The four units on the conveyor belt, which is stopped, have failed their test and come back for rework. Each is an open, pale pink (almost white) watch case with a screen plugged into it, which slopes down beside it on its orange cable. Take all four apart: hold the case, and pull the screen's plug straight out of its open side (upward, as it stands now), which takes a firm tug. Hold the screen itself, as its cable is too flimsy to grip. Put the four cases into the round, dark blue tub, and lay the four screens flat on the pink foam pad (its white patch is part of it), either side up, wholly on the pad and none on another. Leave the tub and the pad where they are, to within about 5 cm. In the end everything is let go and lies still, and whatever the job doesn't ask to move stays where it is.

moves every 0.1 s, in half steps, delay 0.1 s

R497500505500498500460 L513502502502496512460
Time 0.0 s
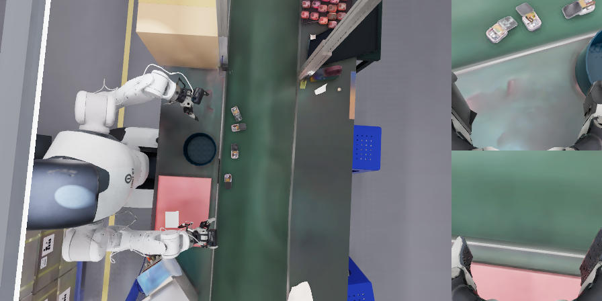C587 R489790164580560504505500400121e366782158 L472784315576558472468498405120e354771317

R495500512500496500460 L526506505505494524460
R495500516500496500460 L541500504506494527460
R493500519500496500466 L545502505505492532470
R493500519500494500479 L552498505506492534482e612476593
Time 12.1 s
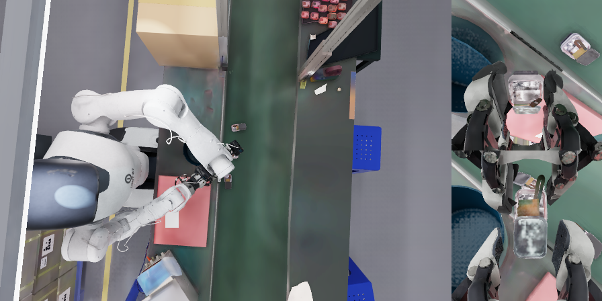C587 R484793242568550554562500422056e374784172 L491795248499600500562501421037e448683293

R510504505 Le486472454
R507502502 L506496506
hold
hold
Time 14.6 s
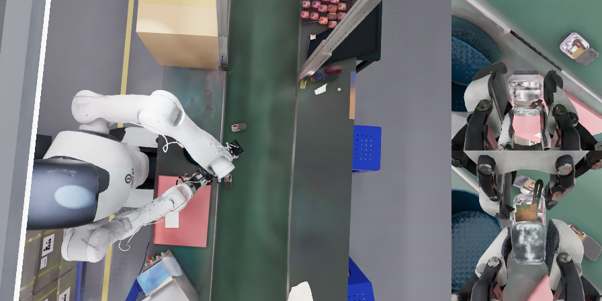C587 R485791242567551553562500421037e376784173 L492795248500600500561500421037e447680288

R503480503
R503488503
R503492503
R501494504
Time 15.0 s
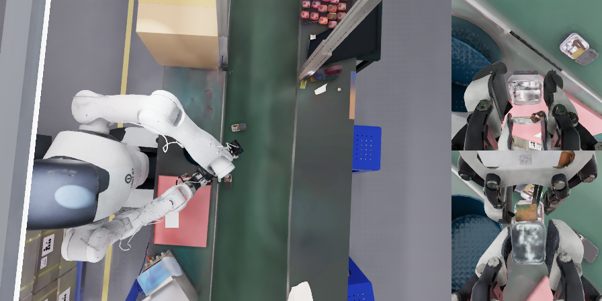C587 R485789242567551553562500421037e377784174 L492795248499600500562500421037e447680288

R501494502
R501496502
hold
hold
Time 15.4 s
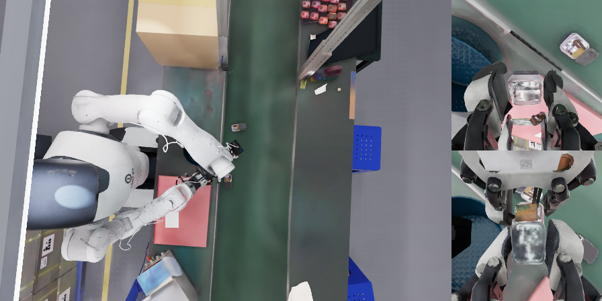C587 R485788242568550554562501421037e375784172 L492795248499600500561501421037e447681289

hold
R480496483 L506502506
R459492467 L514502512
R449502455492502509490 L492506530500490500490
R446512454488504516490 L463512543500480500490e487468512
R465506469493502511490 L462508534502486499490e485468500
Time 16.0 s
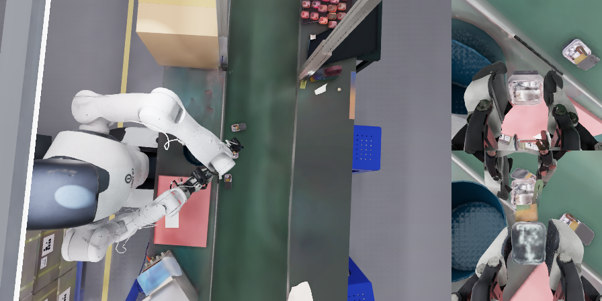C587 R475787234565556551561501421037e371784169 L488797254499600499568500427037e446678291

R471518467491502511490 L459504529504488499490
R466532456488504516490 L444504523500484500490
R462538451488504516490 L432506529500482500490
R479524471492502509490 L460502519502488499490
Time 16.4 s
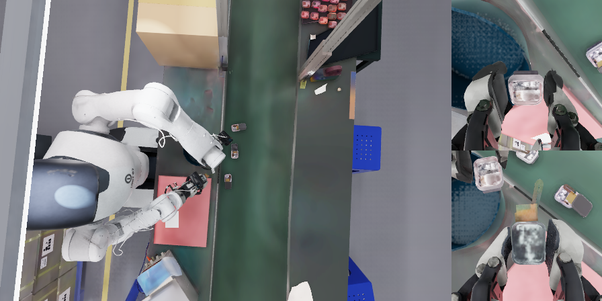C587 R470792227561565546559501419037e368784167 L479798258500600499576500435037e444674292

R476526470491504511490 L457506511502488501490
R466536456488504516490 L446514508500482500490
R465540452487504519490 L435518512500484500490
R471546459486504517490e495494470 L461540508502492499490e513522517
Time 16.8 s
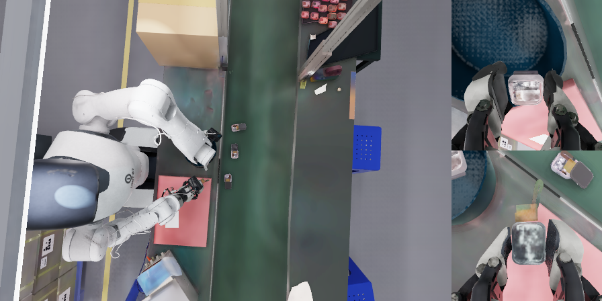C587 R464799219554575538556501417037e365783163 L468802260500600500583500444037e444673294

R478548469488504516490e500494471 L484554503e527548513
R480548475490502514490 L490556495
R486536481493502511490 L498544494
R490524488494502508490 L499526496
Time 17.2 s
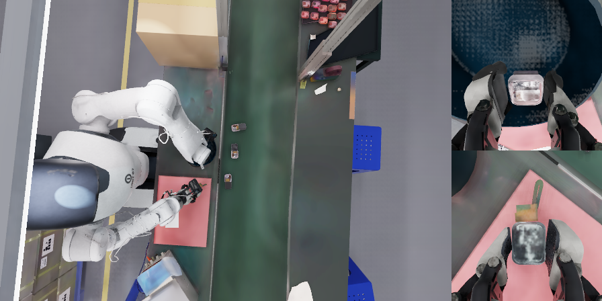C587 R461806215549581533555501416037e365782160 L466811260499600500583501445037e446678295

R493522492495502506490 L500522500e511524509
R497522497497500503490e509496481 L504522499e510526514
R497524497497500505490e512496478 L501522496
R498520494495500504490 L501518496
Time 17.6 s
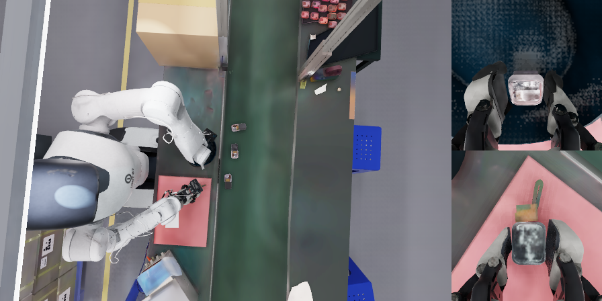C587 R460810215546583531554501416037e365782159 L466816260499600500583501445037e448683296

R499516496 L503514497
R497514497497500503490 L503512497
R497514497 L504512499
R497514497497500503490e512496484 L502512499e505516509
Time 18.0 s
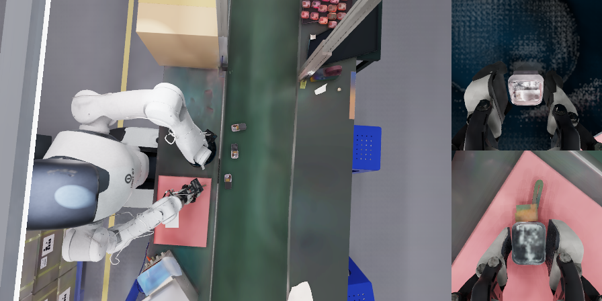C587 R460813214545584529554501416037e366782157 L466818260499600500583501445037e449686296

R497514497e513496479 L502512499e505516511
R501508496 L501508496
R499504496499500502516 L501502498500500500514
R499502498499500502516 L501498498500500500511
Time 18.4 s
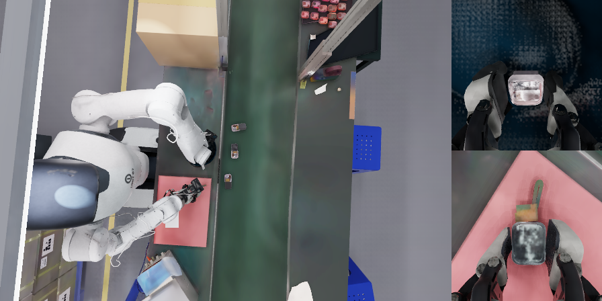C587 R459814214544585529554501416043e368781155 L466820260499600500583501445042e450688297

R499504498498500501513 L501498498499500498508
hold
hold
hold
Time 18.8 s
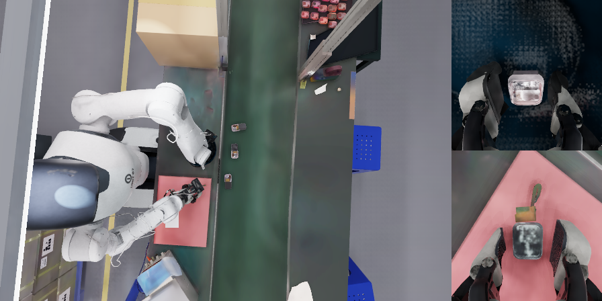C587 R459814214544585528554500416051e368781155 L466820260500600500583500445047e449686297

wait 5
R502486499503500497500 L501470502500496500500
R504472499505500494500 L499440504500494500500
R504476499503500495500 L502454501
R504476501504500493500 L504454499500494500500e490476530
R506470500506500492500e505492475 L502440499501490502500e484470538
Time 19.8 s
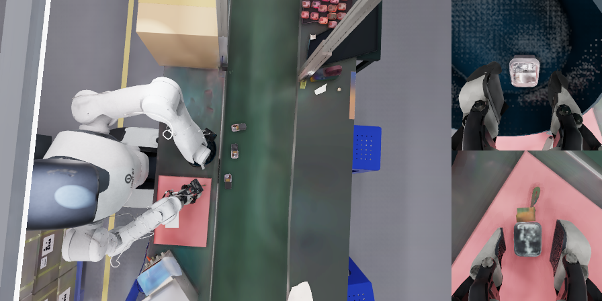C587 R460810214547583531554501416051e367781154 L466810261499600501586501448047e447680300

R508466500506498492500e511492474 L507430496498490501500
R513464500505498488505 L527452479497486497500
R514462504507498488505 L549472462496478493500
R511470503505498490500 L549484462496480493500e510522505
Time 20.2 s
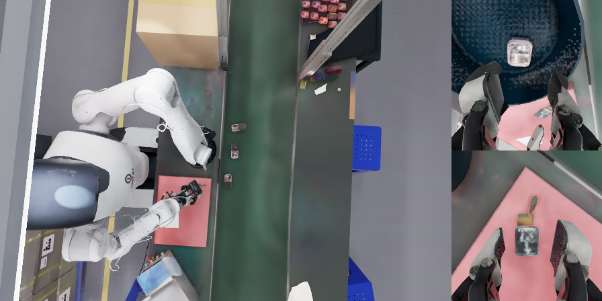C587 R462803215552578535554501416054e367780151 L471800257501600499591499459047e446677304

R511472503505500490500 L547496463496482495500e517540509
R512474505507500489500e501492481 L549508456495480497500
R512474505507498489500e502492479 L553508453494480495500
R514476504505498488500 L551516455497480497511e522562489
